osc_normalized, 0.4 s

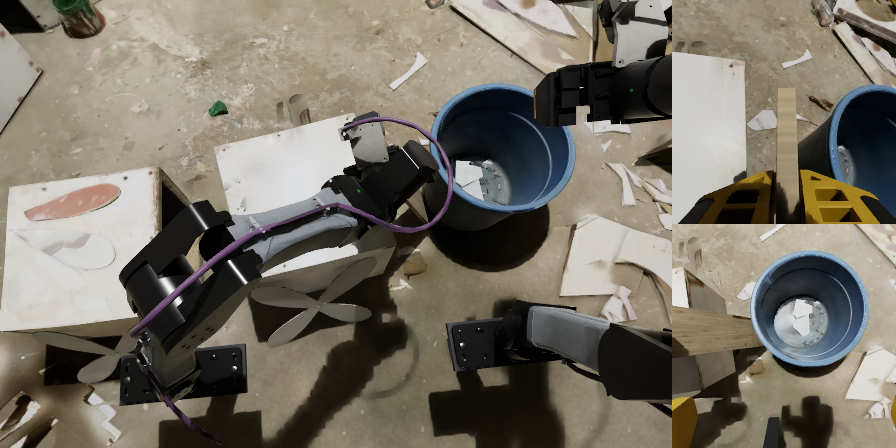R 277 -320 685, 47 1 -88, 2 -100 0, 93. L 334 -90 456, 76 -18 -63, 7 -93 36, 9. Camera -3 15 1169, 29 -2 -96, -10 -100 -1

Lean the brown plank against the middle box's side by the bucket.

[0.000, 0.000, 0.000, 0.000, 0.000, 0.000, -1.00, -0.001, 0.015, -0.021, 0.001, 0.015, 0.015, 1.00]
